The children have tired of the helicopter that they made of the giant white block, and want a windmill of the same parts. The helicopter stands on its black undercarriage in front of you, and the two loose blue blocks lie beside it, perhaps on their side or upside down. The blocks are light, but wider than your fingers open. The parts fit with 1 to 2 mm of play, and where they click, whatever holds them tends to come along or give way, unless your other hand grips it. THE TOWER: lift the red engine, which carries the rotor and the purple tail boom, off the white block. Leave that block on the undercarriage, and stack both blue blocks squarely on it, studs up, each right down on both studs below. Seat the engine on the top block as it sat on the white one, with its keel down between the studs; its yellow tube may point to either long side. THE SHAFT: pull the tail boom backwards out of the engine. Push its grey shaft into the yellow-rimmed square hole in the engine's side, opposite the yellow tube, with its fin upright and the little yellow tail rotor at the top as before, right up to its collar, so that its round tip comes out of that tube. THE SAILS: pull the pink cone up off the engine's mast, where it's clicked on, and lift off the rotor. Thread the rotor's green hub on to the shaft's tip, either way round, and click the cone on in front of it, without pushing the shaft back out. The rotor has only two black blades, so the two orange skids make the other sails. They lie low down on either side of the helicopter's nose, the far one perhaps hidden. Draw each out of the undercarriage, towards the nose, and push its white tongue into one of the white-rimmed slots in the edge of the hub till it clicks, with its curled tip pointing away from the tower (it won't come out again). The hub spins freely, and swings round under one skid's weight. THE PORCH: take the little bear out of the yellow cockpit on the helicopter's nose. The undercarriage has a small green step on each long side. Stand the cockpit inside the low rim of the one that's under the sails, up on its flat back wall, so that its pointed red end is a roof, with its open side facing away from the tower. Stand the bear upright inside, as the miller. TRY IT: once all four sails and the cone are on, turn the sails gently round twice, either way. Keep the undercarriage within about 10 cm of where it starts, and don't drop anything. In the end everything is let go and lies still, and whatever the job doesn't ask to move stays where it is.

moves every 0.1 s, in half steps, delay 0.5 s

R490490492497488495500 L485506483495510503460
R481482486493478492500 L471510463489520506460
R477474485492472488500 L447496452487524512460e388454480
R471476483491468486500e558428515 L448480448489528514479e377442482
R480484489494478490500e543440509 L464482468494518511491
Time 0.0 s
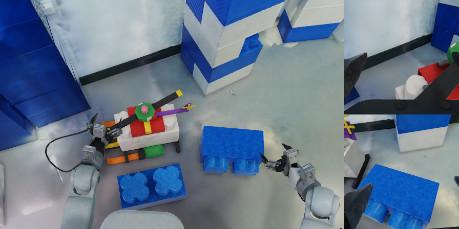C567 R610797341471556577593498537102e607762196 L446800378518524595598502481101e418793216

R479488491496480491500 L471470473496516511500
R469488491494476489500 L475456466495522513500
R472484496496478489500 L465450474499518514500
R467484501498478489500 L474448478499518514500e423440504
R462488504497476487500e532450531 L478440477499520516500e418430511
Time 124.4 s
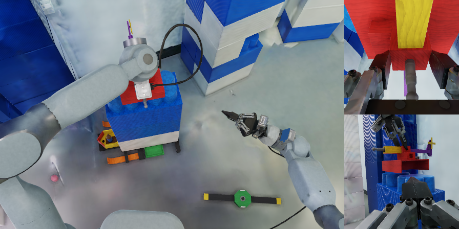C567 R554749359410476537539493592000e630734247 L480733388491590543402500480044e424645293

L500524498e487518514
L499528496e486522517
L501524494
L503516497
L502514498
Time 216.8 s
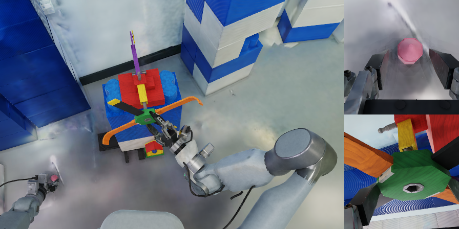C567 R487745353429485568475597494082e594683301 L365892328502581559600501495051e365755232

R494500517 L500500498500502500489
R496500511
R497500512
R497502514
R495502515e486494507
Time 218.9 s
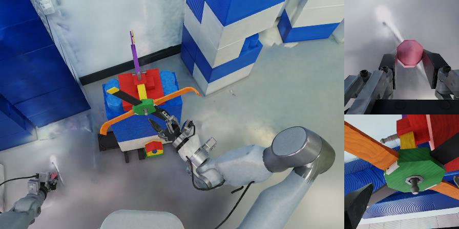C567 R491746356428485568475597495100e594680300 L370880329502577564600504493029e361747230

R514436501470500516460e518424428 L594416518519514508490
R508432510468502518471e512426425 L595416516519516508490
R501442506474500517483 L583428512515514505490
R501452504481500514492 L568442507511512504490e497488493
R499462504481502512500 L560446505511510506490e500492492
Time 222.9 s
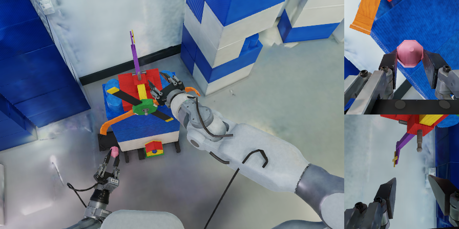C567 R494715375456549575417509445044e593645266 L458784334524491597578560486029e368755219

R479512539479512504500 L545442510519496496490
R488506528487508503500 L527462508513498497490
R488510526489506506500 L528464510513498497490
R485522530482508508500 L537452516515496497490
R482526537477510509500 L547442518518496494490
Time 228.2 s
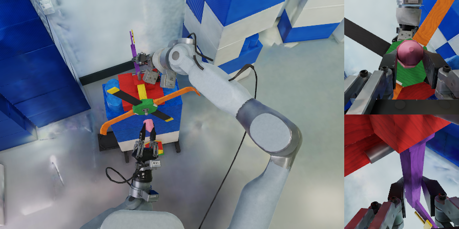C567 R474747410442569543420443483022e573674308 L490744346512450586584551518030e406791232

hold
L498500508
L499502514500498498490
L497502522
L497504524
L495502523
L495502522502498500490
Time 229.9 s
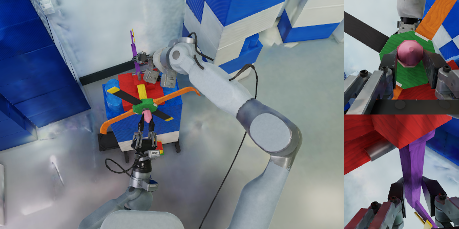C567 R474746410442569544420443483022e573674308 L488745356510449586584550519030e408792237

hold
hold
hold
hold
R500500498 L500502500500500500523
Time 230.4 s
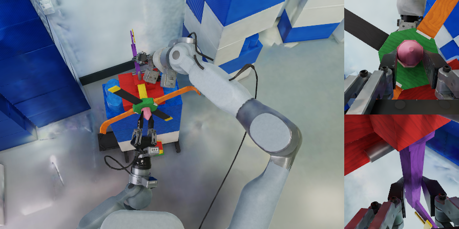C567 R474746410442569543420443483022e573674308 L488745358510449585584550520030e408793238

R501500496 L500502500500500500523
R500500498500500500523 L497514477500500500519
R500500498500500500522 L494528454500500500506
R512488492500500498517 L492552451498502498500
R521476486500500498505 L490564459497502493500
R523472489e528494484 L492560472
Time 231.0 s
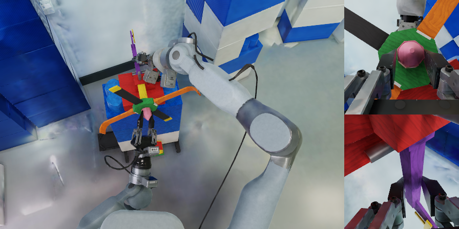C567 R474746410442569543420443483022e574674308 L488745358510449585584550520046e408792237

R536468494500502502500e534496483 L493564486497502495460
R549462498497502503500 L486570497500502492460
R544468503 L489560502499500496460
R547476518499506504500 L498532502498498500477
R560484527496510507500 L500508498498500500492
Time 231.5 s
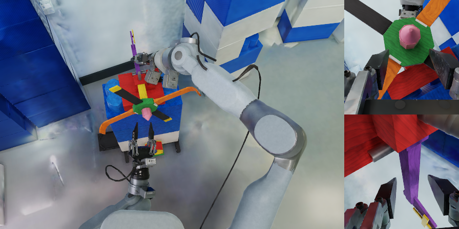C567 R478742407442569543420443483043e578672306 L485756348508448585586546520047e406791231

R564486534496510507500
R565500532498512508500
R567510533498514510500
R569516531498514510500
R566524525502514511500
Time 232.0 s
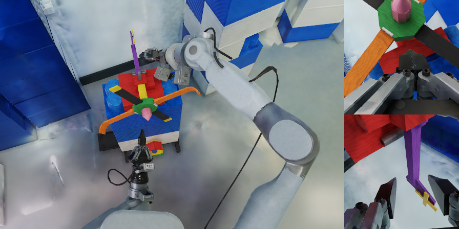C567 R488735409440567543422439486043e584672303 L483764349507448585588544520000e406791230

R571530520504516511500
R571538511502514509500
R566538506503510507500
R567536504505506507500
R569538503507506508500
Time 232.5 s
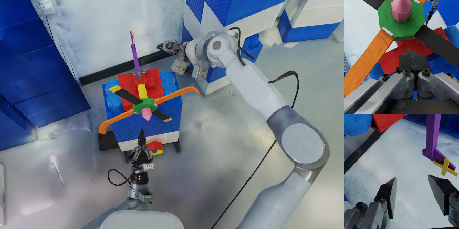C567 R505736417439560551428431495043e593677299 L483764348507449585588544519000e406791229

R570540497505506505500
R570538490503502505500e532516474
R567534492503500505500
R571536485
R572534479498500502500
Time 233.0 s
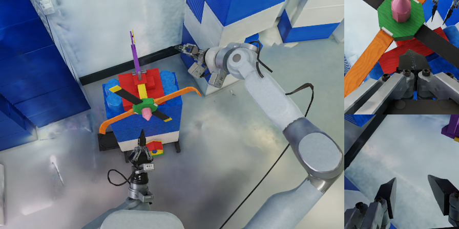C567 R520742419438553558432427496043e602682294 L483764348507449585588544519000e406791229

R562532477495498503500
R553530471491498502500
R544528467487500501500
R535524469487500501500
R524516474489500502500e504488489
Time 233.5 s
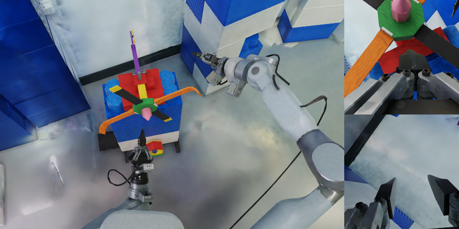C567 R537749415436550558436424494043e611687288 L483764348507449586588544519000e406791229

R517510487e499484496
R511510486494502499500
R506512483492502500500
R506512481492502500500
R507510485494502499500
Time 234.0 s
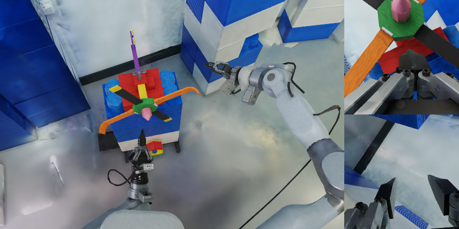C567 R545754408434553553438422500043e615688283 L483764348507449586588544519000e406791229

R505508485494500501500
R505510485492500500500
R509512488492502500500e495484497
R508506491e494482499
R505506495
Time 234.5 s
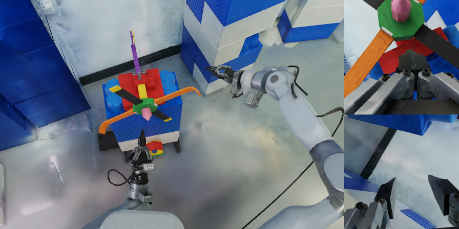C567 R546756404434555551438422505043e615686282 L483764348507449586588544519000e406791229

R504504499
R504504501
R504502501
R504504501
R504502501
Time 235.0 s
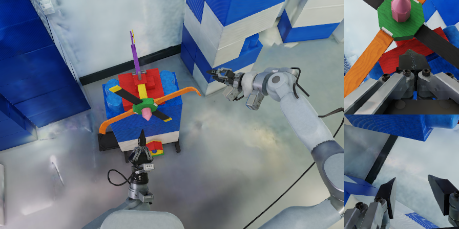C567 R546757402434557549439421509043e615684282 L483764348507449586588544519000e406791229

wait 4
L496498530
L490498557
L486494573
L491496572
L508500557
L524500542
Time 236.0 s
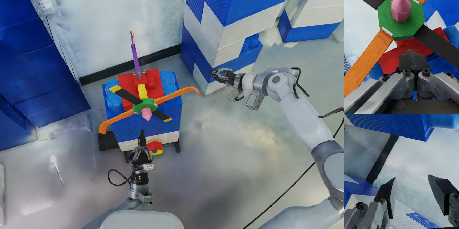C567 R547758402434557549439421509043e615684282 L483765352508449586588544518000e407792232

L543502528
L553500518
L559490513
L559482513
L563462514
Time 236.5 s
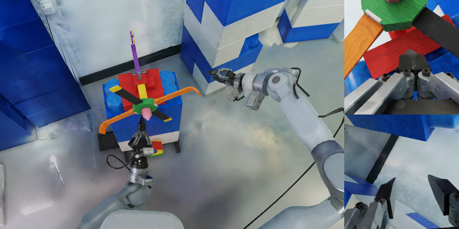C567 R547758402434557549439421509043e615684282 L485764365507449586588544519000e412794240

L566448514e538504549
L557422512e529498555
L549402509
L524390503
L504386499
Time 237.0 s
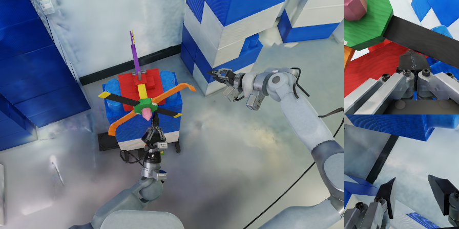C567 R547758402434557549439421509043e615684282 L498761368507449586588544519000e422796246

L471392492e471486539
L449396489e454484535
L440418483
L436440482
L435460486
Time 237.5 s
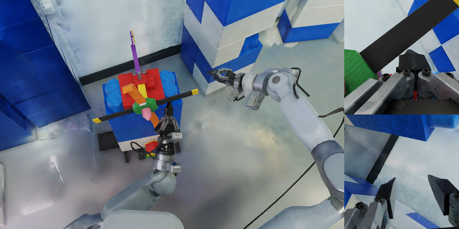C567 R547758402434557549439421509043e615684282 L507738370508450586587545518000e425796256

L434476486
L428488484
L428496484
L432508485
L434522486
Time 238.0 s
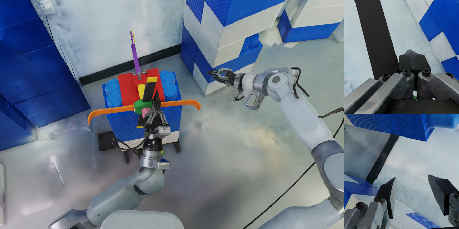C567 R547758402434557549439421509043e615684282 L494724368508449586588544518000e415793258

L437530486e452482447
L447542489e462484449
L453556492
L458562497
L473568500
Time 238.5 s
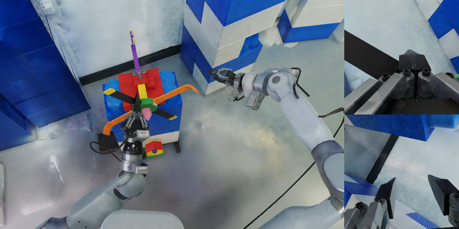C567 R547758402434557549439421509043e615684282 L476726363508449586588544518000e400788248

L485574501
L494574501
L509574504
L523572507
L528568510
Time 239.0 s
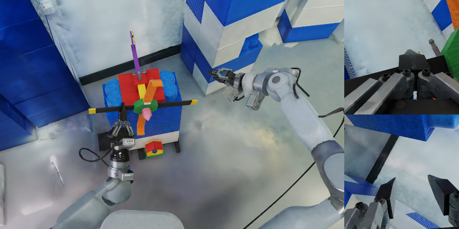C567 R547758402434557549439421509043e615684282 L467737361507448585588543519000e393785239

L538558512
L550550513e557530510
L554544514e559530511
L560530517
L566516518
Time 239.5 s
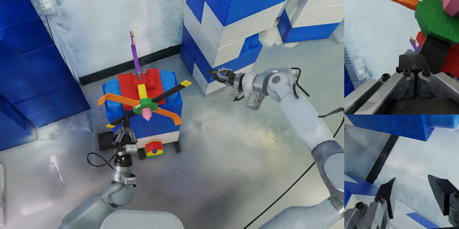C567 R547758402434557549439421509043e615684282 L470755362507449586588544519000e397787238

L566508516
L564496516
L566482516
L565472514
L565450514
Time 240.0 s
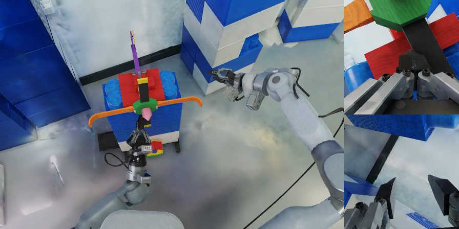C567 R547758402434557549439421509043e615684282 L485763365507449586588544519000e410793241

L566430514e539500556
L549402509e524496560
L532390503
L500388498
L479388493
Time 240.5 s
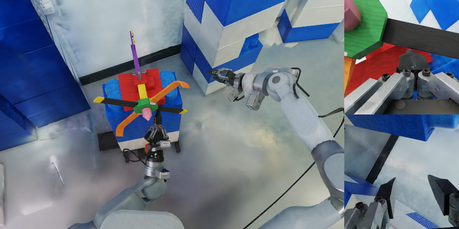C567 R547758402434557549439421509043e615684282 L501759369507450586587545519000e423796248

L447398489e455484527
L428408482e439482519
L425436480
L427456480
L432476485
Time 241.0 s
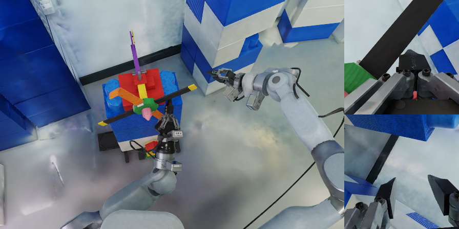C567 R547758402434557549439421509043e615684282 L506736370508450586587545518000e425795257

L432490485
L428506484
L430514485e448484448
L437526486e455484445
L441540489
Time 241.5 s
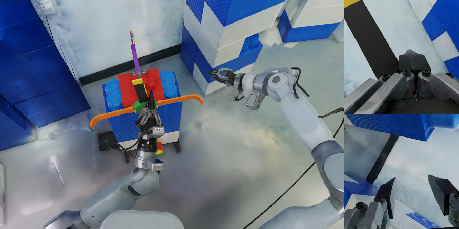C567 R547758402434557549439421509043e615684282 L489723366508449586588544518000e411791256

L444546492
L458556495
L468566495
L474572498
L489572502
